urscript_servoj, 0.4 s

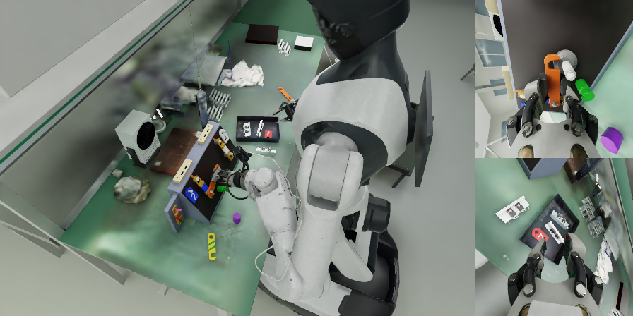R joints -37 14 -21 -131 -76 22 -3, 260 -289 128, 71 41 -57, 70 -46 55, 35. L joints 90 -56 -41 -122 132 -2 -55, 364 128 127, 87 -9 -49, -49 -26 -83, 25. Camera 48 628 995, 26 -56 -79, -91 -41 0
servoj([-0.6439, 0.2371, -0.3626, -2.2884, -1.3259, 0.3872, -0.0535]) # right
rq_move(181) # right
servoj([1.5759, -0.9778, -0.7139, -2.1241, 2.3049, -0.0365, -0.9558]) # left
rq_move(203) # left

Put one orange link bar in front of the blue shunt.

rq_move(180) # right
servoj([1.5579, -0.9626, -0.6790, -2.1183, 2.3528, -0.0923, -0.9631]) # left
rq_move(255) # left
